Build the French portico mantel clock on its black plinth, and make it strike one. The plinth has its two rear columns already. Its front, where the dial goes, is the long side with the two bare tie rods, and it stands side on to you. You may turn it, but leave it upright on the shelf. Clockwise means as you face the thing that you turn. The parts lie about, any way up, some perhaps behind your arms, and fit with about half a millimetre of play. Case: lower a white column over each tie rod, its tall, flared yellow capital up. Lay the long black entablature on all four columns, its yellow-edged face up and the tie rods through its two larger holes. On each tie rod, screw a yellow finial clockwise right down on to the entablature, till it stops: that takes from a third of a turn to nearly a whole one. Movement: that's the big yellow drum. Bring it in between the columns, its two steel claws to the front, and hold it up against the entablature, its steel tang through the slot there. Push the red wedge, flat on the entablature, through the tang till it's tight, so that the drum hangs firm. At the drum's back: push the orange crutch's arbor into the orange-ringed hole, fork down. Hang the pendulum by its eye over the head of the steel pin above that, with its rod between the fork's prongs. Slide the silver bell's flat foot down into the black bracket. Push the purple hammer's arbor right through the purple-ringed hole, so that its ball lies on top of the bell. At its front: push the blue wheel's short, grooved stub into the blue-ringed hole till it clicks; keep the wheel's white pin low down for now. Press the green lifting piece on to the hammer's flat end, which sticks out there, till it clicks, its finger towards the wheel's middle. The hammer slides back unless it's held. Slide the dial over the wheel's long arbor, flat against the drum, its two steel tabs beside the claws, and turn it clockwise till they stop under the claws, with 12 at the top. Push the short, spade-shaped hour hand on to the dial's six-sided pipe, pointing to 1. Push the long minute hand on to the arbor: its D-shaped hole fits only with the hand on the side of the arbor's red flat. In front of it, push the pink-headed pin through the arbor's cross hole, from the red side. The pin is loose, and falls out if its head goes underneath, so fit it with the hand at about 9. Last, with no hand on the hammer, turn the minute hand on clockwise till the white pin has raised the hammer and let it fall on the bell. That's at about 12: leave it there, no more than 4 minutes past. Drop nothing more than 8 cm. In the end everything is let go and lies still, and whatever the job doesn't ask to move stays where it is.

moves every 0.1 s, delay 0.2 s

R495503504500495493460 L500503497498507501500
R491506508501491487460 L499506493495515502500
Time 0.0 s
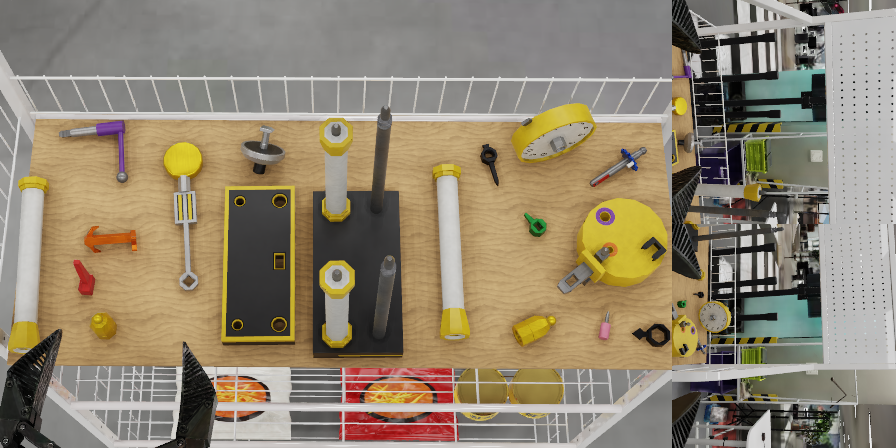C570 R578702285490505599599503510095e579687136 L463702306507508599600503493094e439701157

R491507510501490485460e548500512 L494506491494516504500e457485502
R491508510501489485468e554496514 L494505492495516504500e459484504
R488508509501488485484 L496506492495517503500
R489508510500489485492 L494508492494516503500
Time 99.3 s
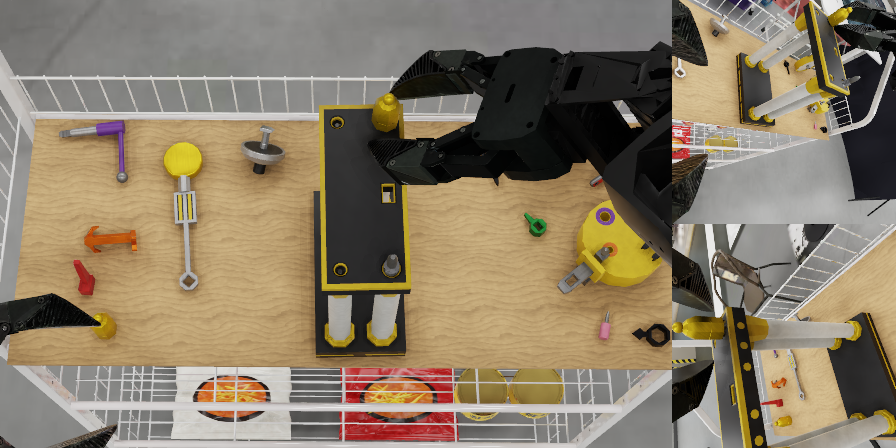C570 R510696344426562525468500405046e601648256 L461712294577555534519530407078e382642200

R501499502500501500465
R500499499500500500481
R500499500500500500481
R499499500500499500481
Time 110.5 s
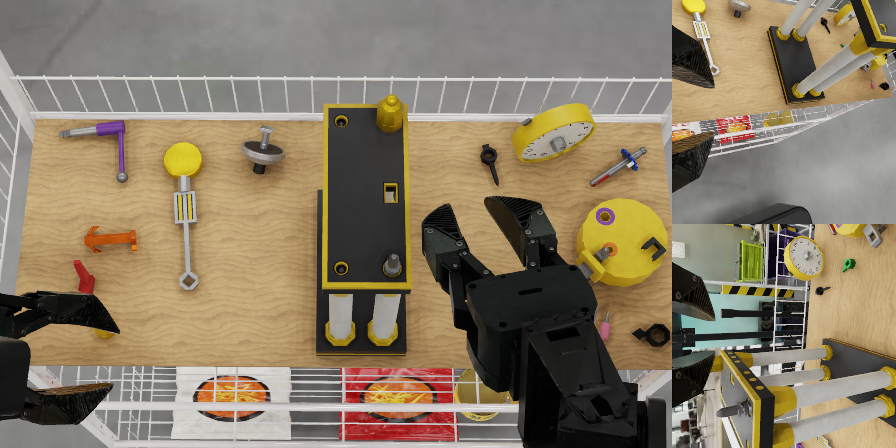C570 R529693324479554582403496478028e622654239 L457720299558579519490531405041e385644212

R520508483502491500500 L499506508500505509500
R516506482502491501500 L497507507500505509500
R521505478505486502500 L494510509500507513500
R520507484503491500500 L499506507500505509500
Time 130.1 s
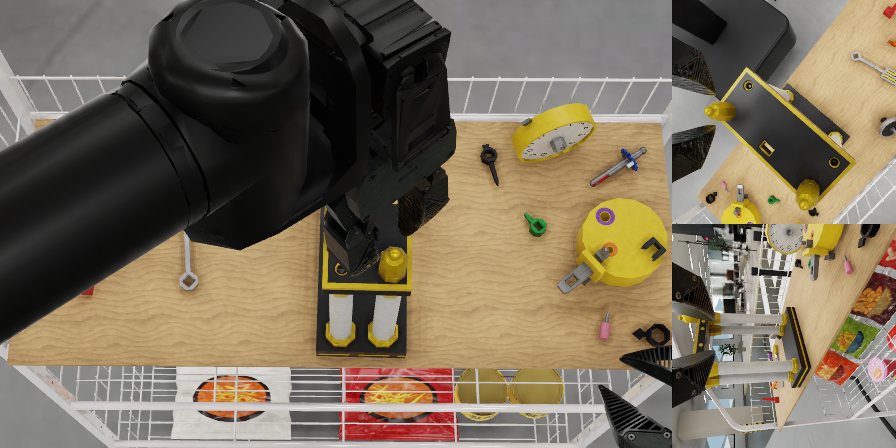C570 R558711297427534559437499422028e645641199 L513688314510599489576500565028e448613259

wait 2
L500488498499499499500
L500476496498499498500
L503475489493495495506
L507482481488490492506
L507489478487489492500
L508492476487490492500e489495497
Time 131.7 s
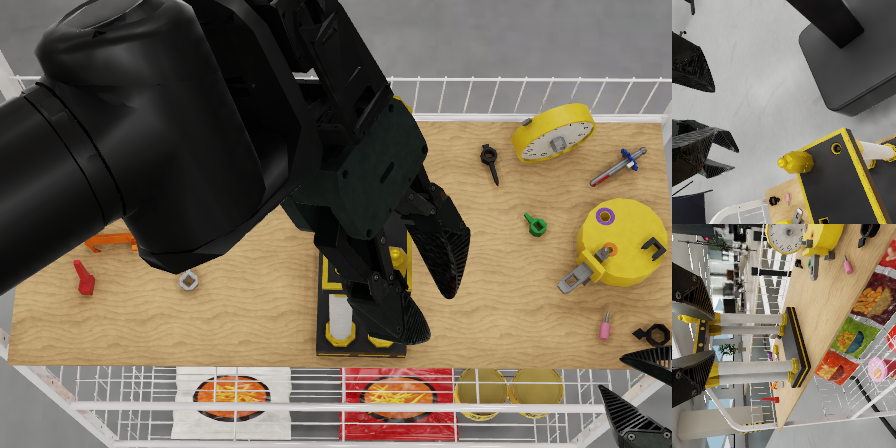C570 R558711297427534559437499422028e645641199 L522677297547578459546518587034e438614258

L506503492486489495500
L506504492486489496500e493508500
L506504492486488496500e493508500
L504505494486488496500
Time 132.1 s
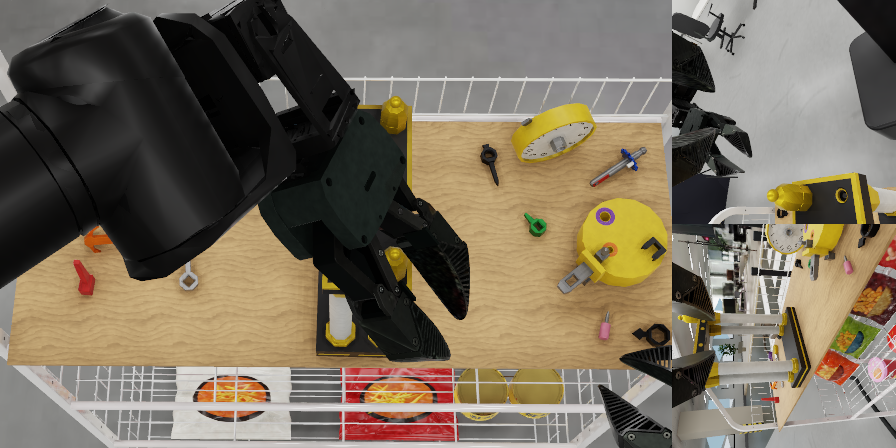C570 R558711297427534559437499422028e645641199 L525678293560565454532533589034e435618258

L503506494485489497500
L505506494485489497500
L505505497485488497500
L504506496485489497500
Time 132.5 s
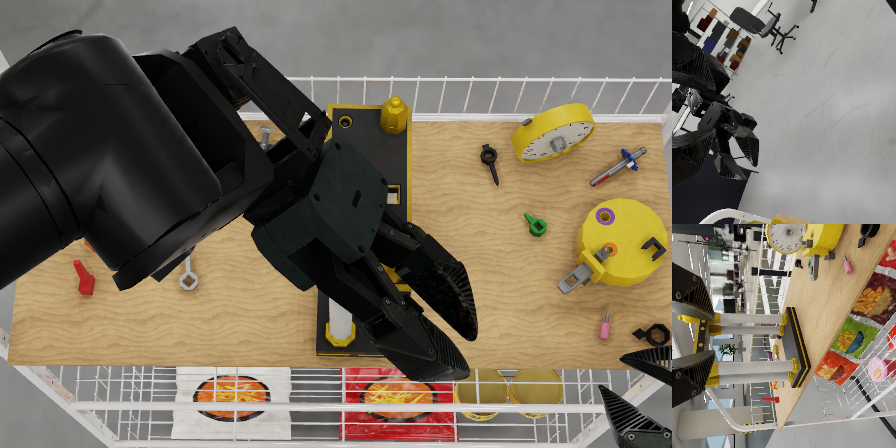C570 R558711297427534559437499422028e645641199 L528680291572551453520550584034e432622258

L505506496486489497500
L504506497485489497500
L504506496485490497500
L505507498485489497500
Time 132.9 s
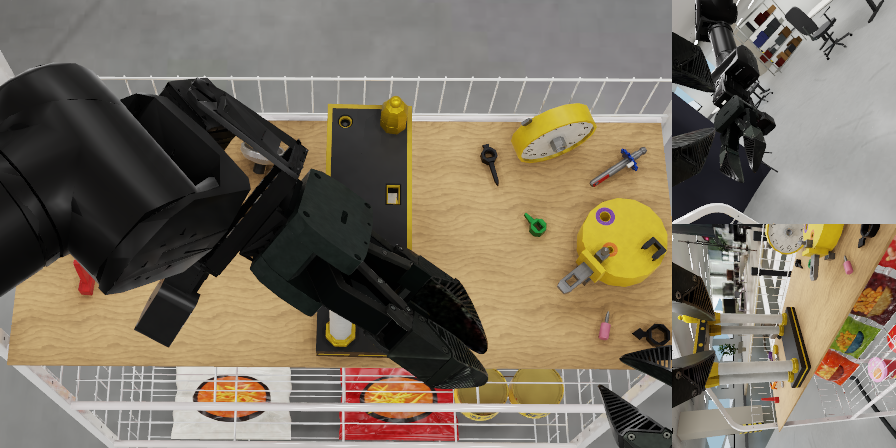C570 R558711297427534559437499422028e645641199 L530681290582537457509566574034e429628257

L504507499484489497500
L504508498484490498500
L504508499485490498500
L504507499485489498500
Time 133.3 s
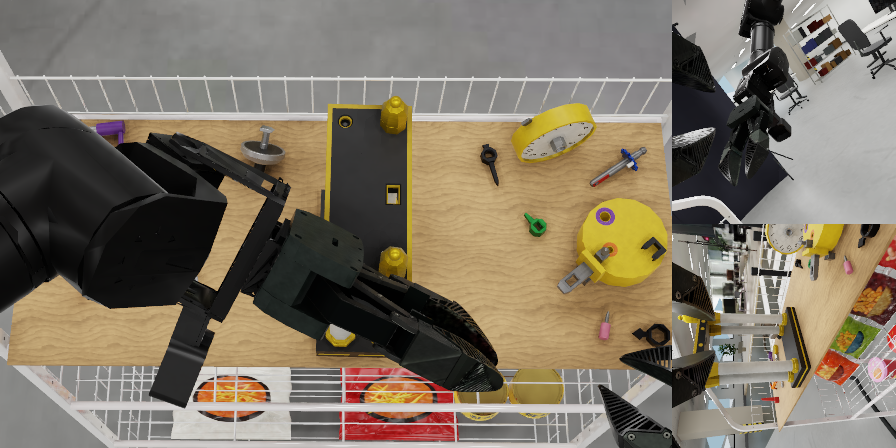C570 R558711297427534559437499422028e645641199 L533684290590524464502581558034e426635256

L504508498485490498500
L503507498487492498500
L502506499490494499500
L502506499491495499500
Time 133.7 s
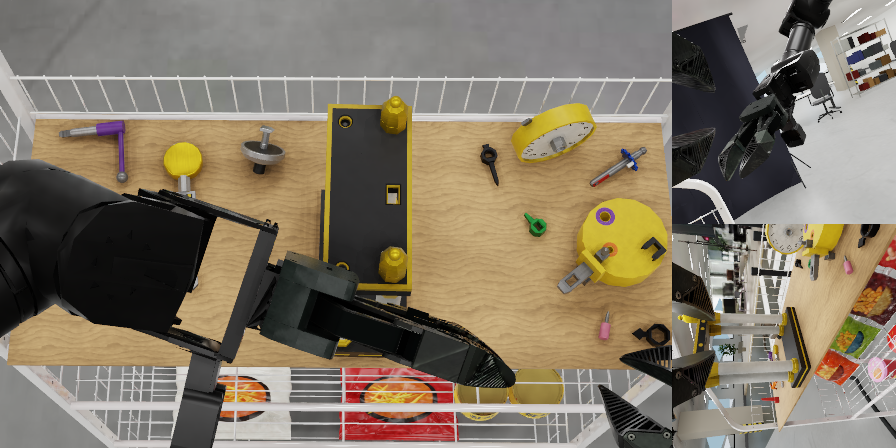C570 R558711297427534559437499422028e645641199 L535686290596514475497592539034e423641255

L503506499490494499500
L503507500489493499500
L501505499494497499500
L499503497
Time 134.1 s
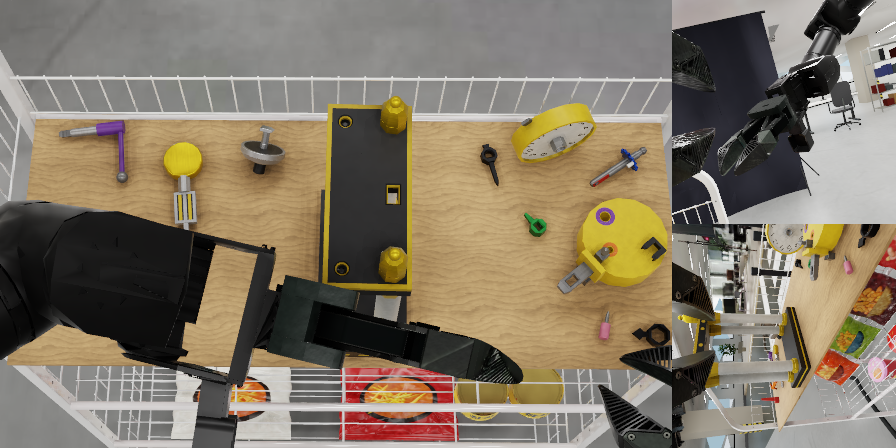C570 R558711297427534559437499422028e645641199 L536688291598509483496597525034e421645254

Le498505498
hold
hold
hold
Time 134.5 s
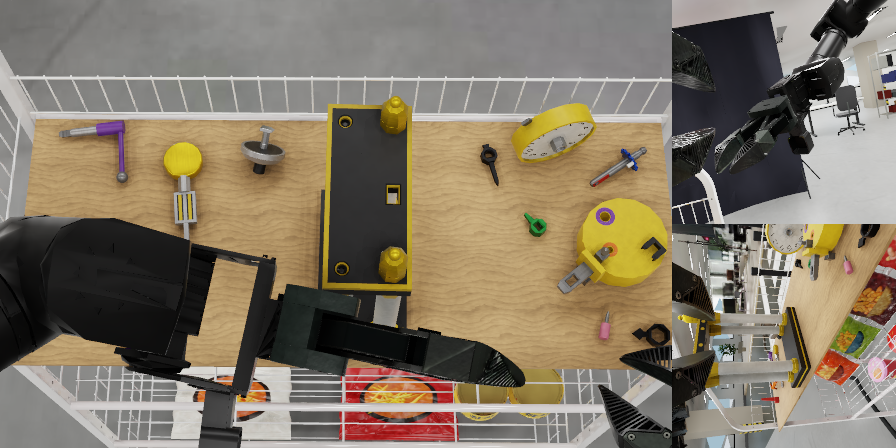C570 R558711297427534559437499422028e645641199 L537689290598508483496597522034e421647253

hold
hold
hold
hold
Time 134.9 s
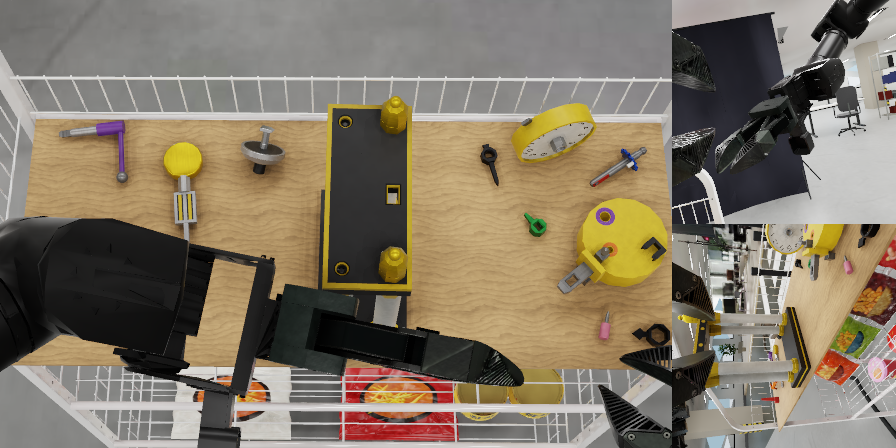C570 R558711297427534559437499422028e645641199 L537689290598508483496597522034e420648252

L502504502493495499500
L504508503486490498500
L505511500484490499500
L506511499484491499500
L506510501484491498500
L506512501484491499500
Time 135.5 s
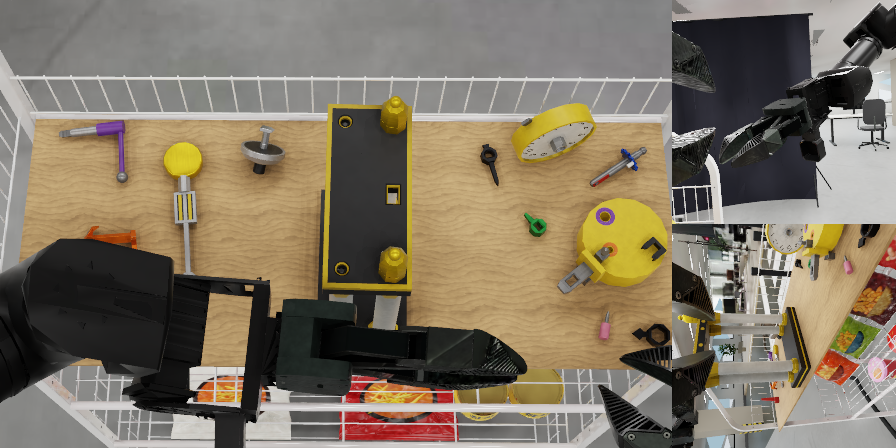C570 R558711297427534559437499422028e645641199 L538692292600503496497600503034e418652250

L506512502484491499500
L506511502484490499500
L506512502484490500500
L507511501484491499500
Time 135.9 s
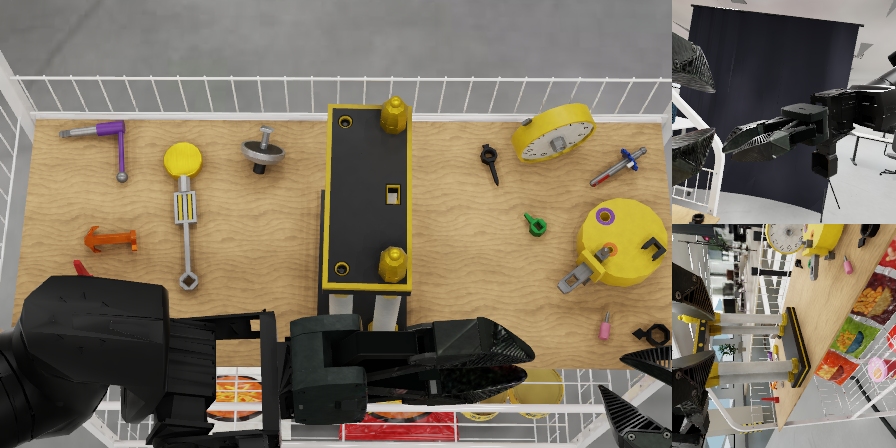C570 R558711297427534559437499422028e645641199 L540697295599502511501598479034e416657247

L507512502484491499500e498514492
L507514503484491500500e498515492
L507513505484491499500
L508513505484491499500
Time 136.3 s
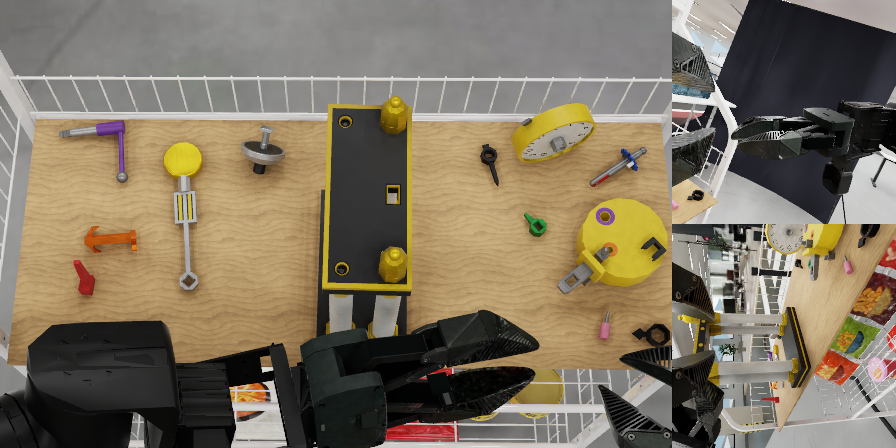C570 R558711297427534559437499422028e645641199 L542702297597505525506590457034e414662244

L509515504484491500500
L509514502484492499500
L509514504484492499500
L509515506484491500500
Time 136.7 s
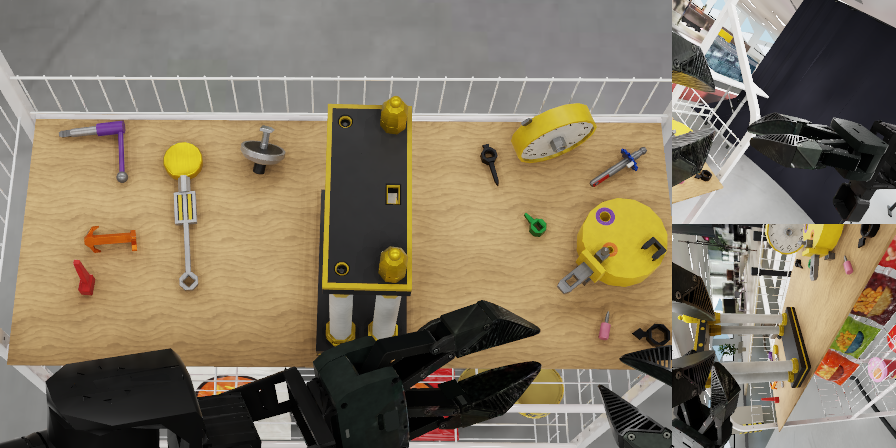C570 R558711297427534559437499422028e645641199 L544709301592512537515577438034e415666242

L509515506484491499500
L509516506484491498500
L508516508484491499500
L508516509485491499500
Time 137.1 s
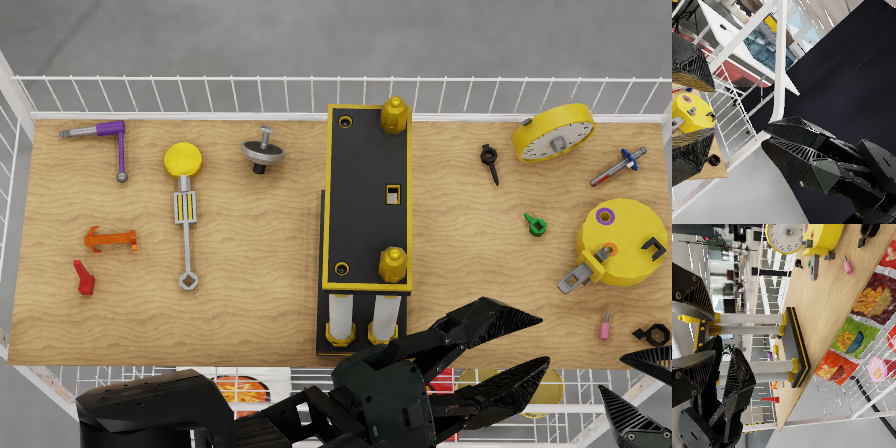C570 R558711297427534559437499422028e645641199 L547716305587521546526559424034e418669242

L508516511485490499500e513514498
L507519512484490499500e515515498
L507517513484490498500
L506518515485490498500
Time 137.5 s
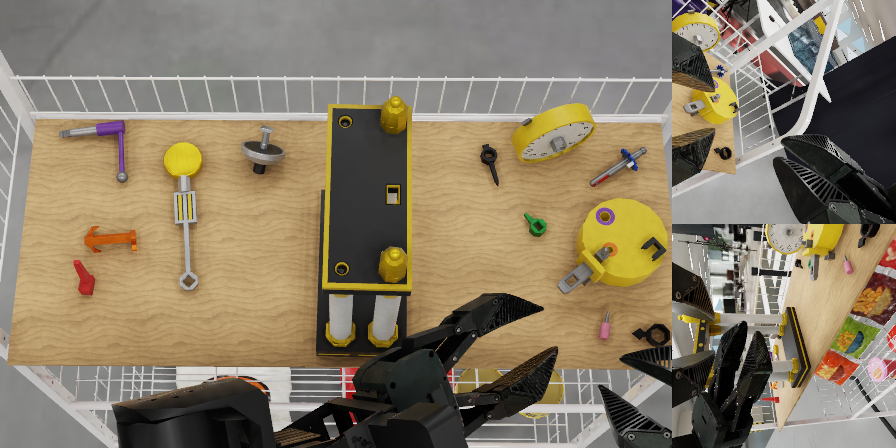C570 R558711297427534559437499422028e645641199 L549724309580531552539540417034e424674243

L505519516485490498500
L504520516485490499500
L505518516485490499500
L506515514487491498500
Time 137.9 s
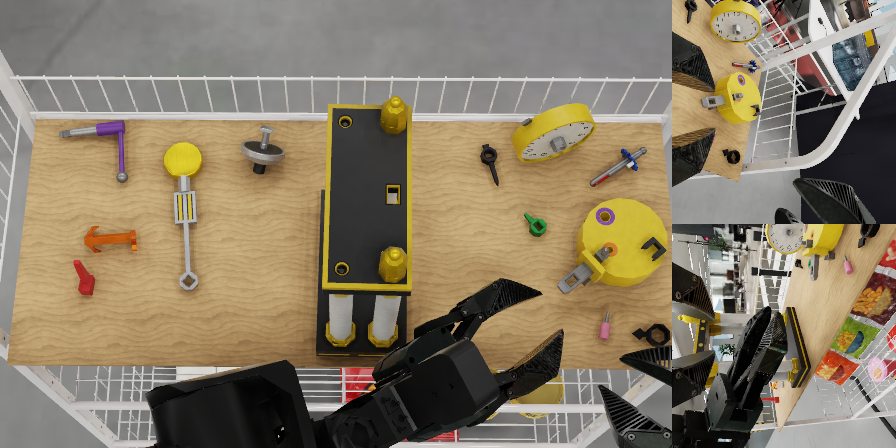C570 R558711297427534559437499422028e645641199 L551732315573541555552518417034e431678243

L504511511491494499500
L504509508495496500500
L506506507498498500500
L507506505498499500500
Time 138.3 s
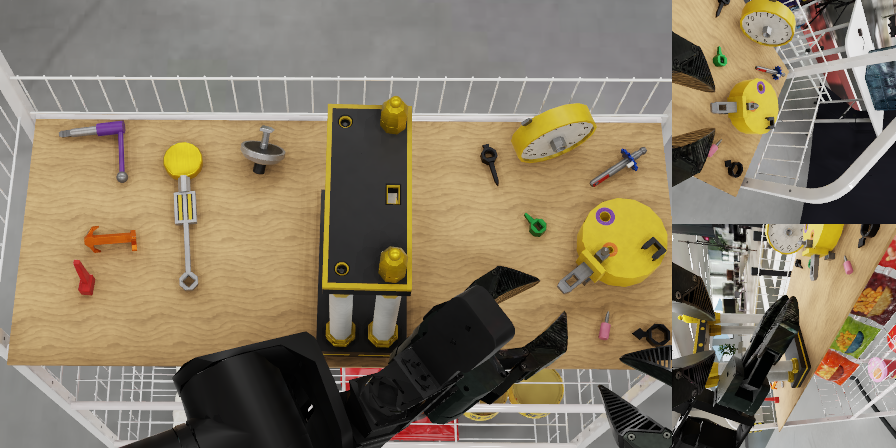C570 R558711297427534559437499422028e645641199 L553738320568548555561504421034e438680244

L505505504
L505504504498499500500
L505504504
L506504503499499499500
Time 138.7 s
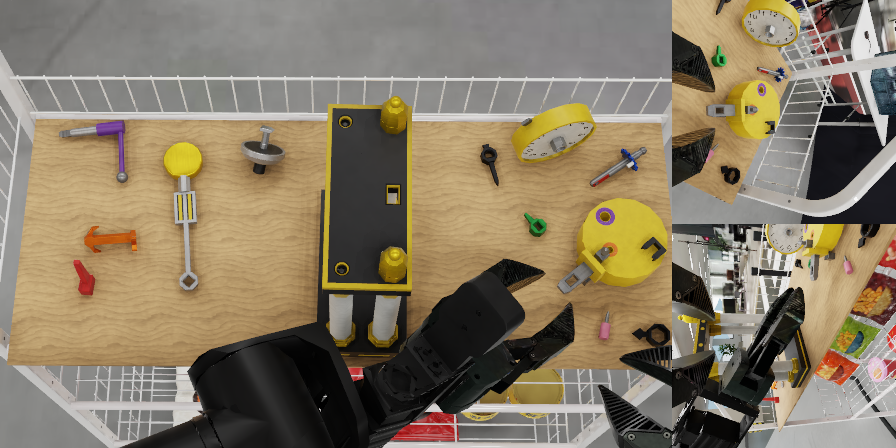C570 R558711297427534559437499422028e645641199 L555740323567550555562502422034e441680245

L504503503
L503502500
L502500500
L502499499
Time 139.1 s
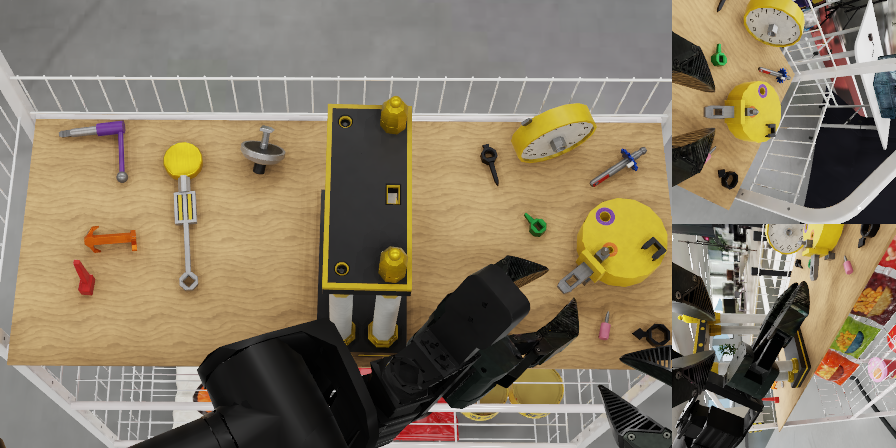C570 R558711297427534559437499422028e645641199 L556742324567550555564500423034e444681245

L502499499
L502499499
L502499499
L502499499
L502499499
L502499499
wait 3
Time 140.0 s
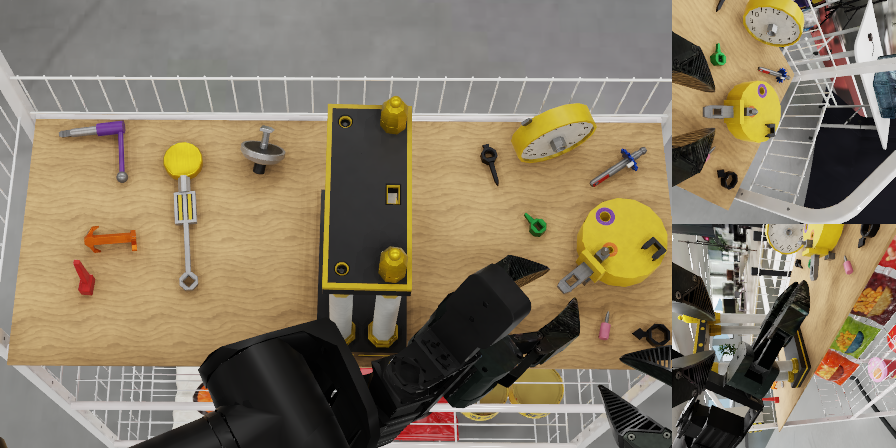C570 R558711297427534559437499422028e645641199 L556742324567550555563500423034e445681245

L507504504
L514509509
L513511511
L508512511
L505509508
L503507506
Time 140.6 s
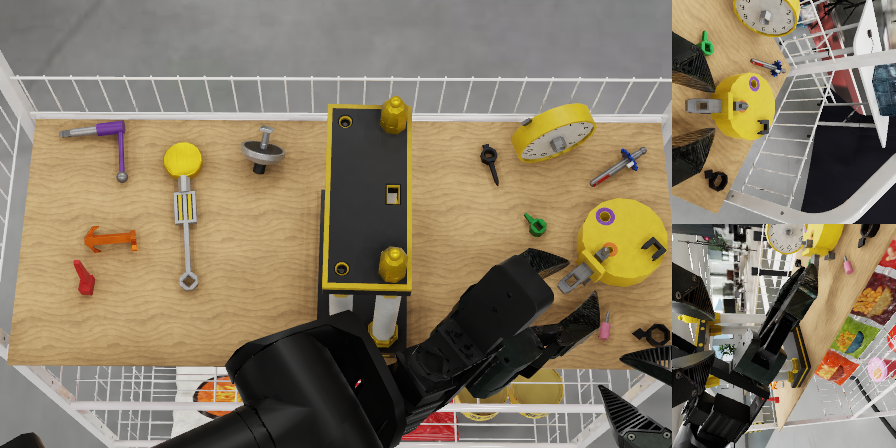C570 R558711297427534559437499422028e645641199 L562744327568549555563500422034e452681246

L501505505
L501504503
L501502502
L500502501
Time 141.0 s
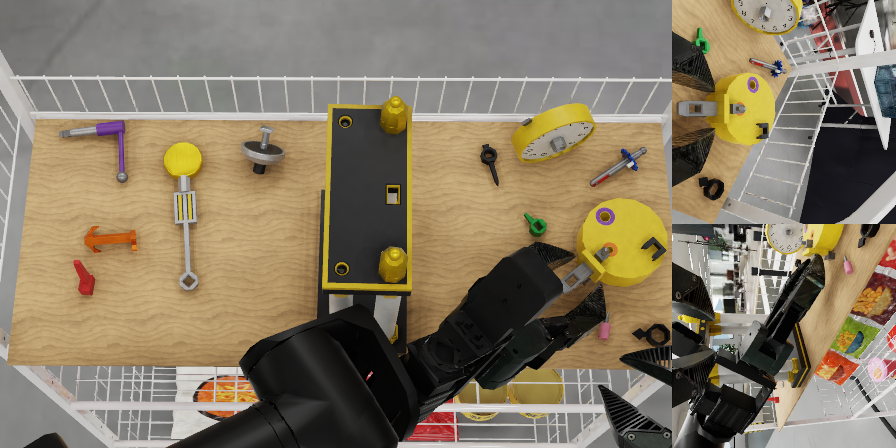C570 R558711297427534559437499422028e645641199 L563746329567550555563500423034e456681246

L499501501500500501474
L499501500500500501474
L500500500500500500481
L500501500500500500481
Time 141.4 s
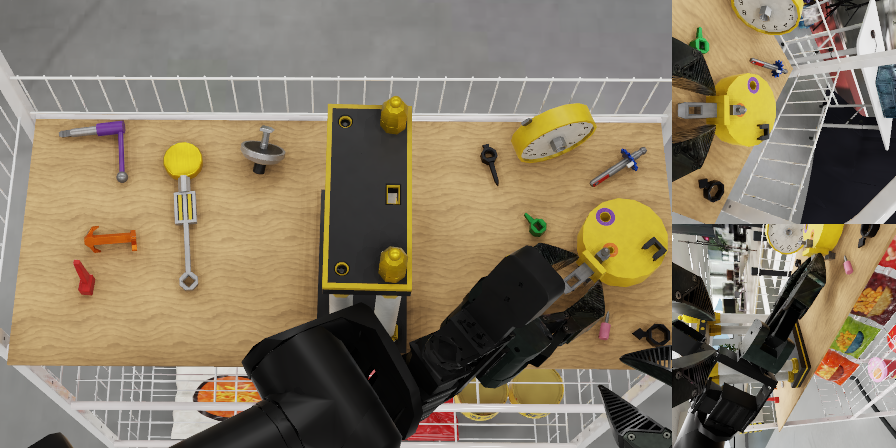C570 R558711297427534559437499422028e645641199 L564747330567550555563500423028e457681246

L500500500500500500481
L499496499
L497492498
L495482498
L494472498
L499478500
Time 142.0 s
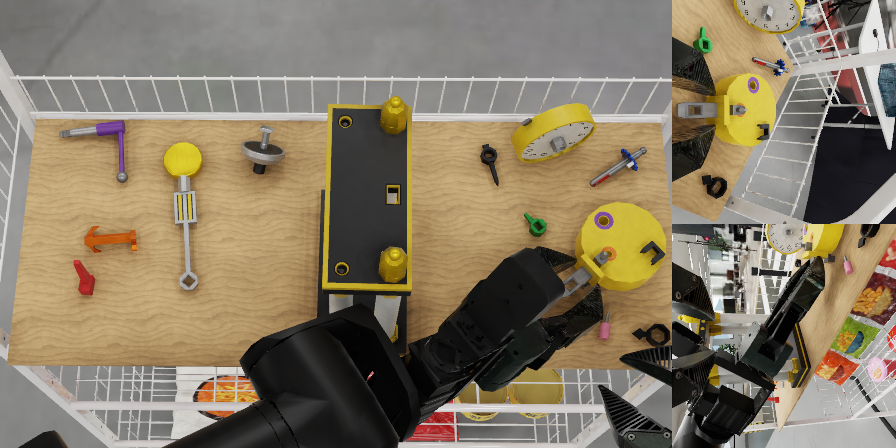C570 R558711297427534559437499422028e645641199 L562746328566551554563500423028e455681246

L502489501
L501497500
L501497501
L500498501
